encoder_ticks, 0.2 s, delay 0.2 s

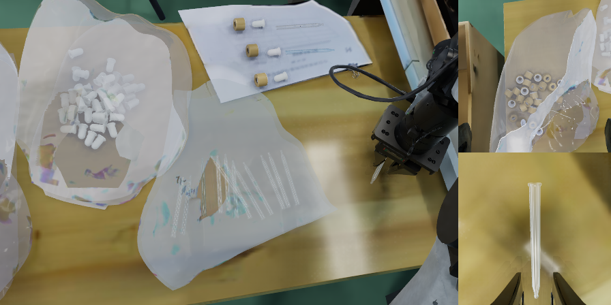R joints -25 114 80 -55 0 10, 332 -407 28, 1 0 -100, -59 -81 -1, 22. L joints 13 77 99 -83 7 11, 279 291 314, 50 -1 -87, -1 -100 0, 98. Camera 9 -5 707, 44 -20 -88, -9 -98 18
1759,3348,2958,1422,2043,2165,22,2194,2924,3178,1100,2123,2177,98

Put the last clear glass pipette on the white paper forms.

1761,3369,2945,1450,2043,2168,22,2194,2924,3178,1100,2123,2177,98
